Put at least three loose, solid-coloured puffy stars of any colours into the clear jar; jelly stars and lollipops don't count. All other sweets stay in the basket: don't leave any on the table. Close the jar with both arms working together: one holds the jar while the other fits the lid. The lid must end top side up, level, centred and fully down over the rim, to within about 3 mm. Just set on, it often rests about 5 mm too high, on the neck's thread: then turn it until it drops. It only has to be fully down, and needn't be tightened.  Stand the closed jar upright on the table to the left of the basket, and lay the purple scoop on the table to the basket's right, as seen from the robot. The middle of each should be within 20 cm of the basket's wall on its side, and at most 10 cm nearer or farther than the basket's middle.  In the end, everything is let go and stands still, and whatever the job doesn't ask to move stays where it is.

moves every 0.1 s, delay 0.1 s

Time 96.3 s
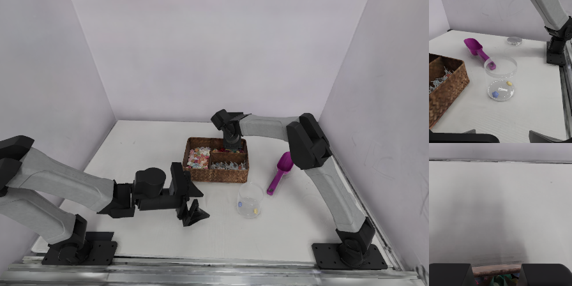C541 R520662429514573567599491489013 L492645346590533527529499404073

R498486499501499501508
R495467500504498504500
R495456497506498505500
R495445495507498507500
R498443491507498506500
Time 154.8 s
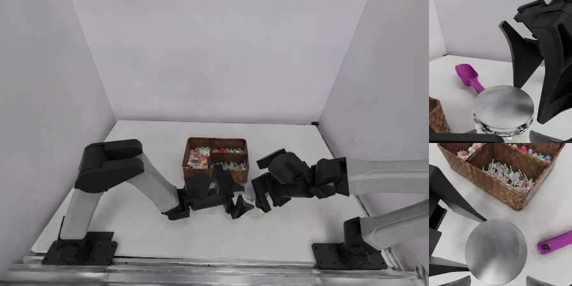C541 R541647352462576553583503556074 L529652359595511530530499405070

R503469503496499494500
R505462512495499496500
R508462519494499497500
R509467520493497498500
R509468519492495498500
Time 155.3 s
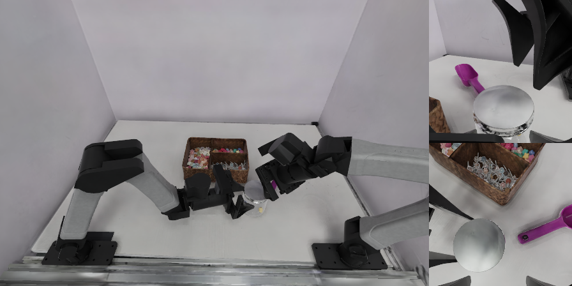C541 R547637355474584548585496552074 L529652359595511530530499405070

R510467519491494498500
R508468519492493499500
R505471518493493500500 L500489500501500498490
R504475515494493500500 L500477500502500496490
R500483508497493502500 L499471499502500494490
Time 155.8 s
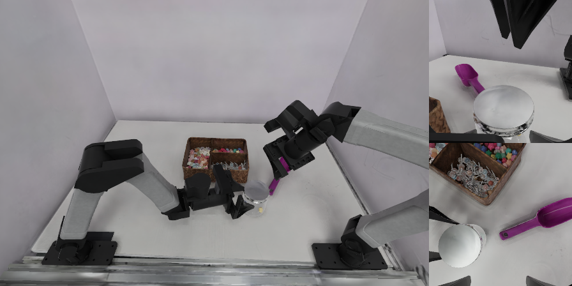C541 R555626363481591538585497552074 L529652359595511530530499405070

R496489502500494503500 L498464499502500493490
R495493499500495503500 L499455500503500491490
R495493499500496503500 L501449501503500489490
R495493499501497503500 L501449500504500489490
R496493500501497503500 L501453500503500490490
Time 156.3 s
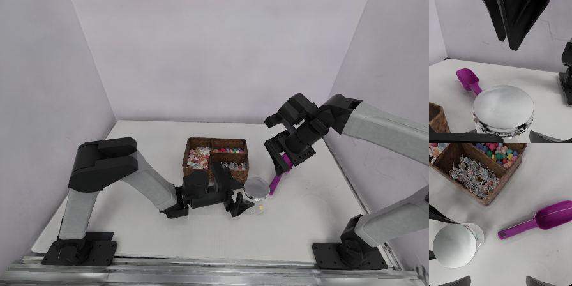C541 R555624364480591535584497555074 L529647359595508530530499405070

R496493500501497503500 L501457500503500490490
R496493500501497503500 L500462500503500491490
R496493499501498503500 L500466500503500492490
R496493500501498503500 L500467500502500492490
R496493500501498503500 L501470501502500493490
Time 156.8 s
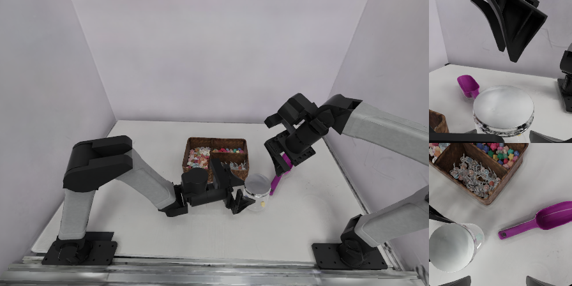C541 R555624364479591535583498555074 L529643359595506530530499405070

R496493500501498503500 L501473501502500494490
R497493500501498503500 L502476501502500494490
R497493500501499502500 L502479500502500495490
R497493501 L503481500502500495490
R497493501 L503481501502500495490
R497493501 L503481501502500495490
R497494500 L503481501502500495490
R497494501 L503481501502500495490
R498494501 L503481501502500495490
R498494501 L503481501502500495490
R497494500 L502482501502500495490
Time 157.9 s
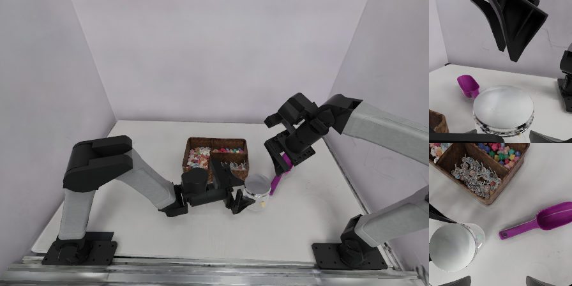C541 R555623364479591535583498556074 L529643359595506530530499405070

R497494500 L502483501501500496490
R497494501 L502485501501500497490
R498494501 L502486501501500497490
R498494501 L502486501501500497490
R498494501 L502486501501500497490
R497494501 L502485500501500497490
R497494500 L502486500501500497490
R497494501 L502486500501500497490
R498494501 L502486501501500497490
R498494501 L502486501501500497490
R497494501 L502486501501500497490
R497494500 L490494500500500499490
R497494500 L479502500499501502490
R497494501 L465504500499502503490
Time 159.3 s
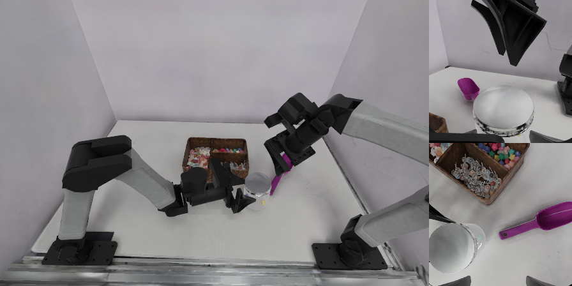C541 R555623364479591535583498556074 L528641359595504530530499405070

R498494501 L456506504499502504490
R498494501 L457503504499503503490
R498494501 L457500502499504503490
R497494501 L456500500499505503490
R497494500 L454502500499505504490
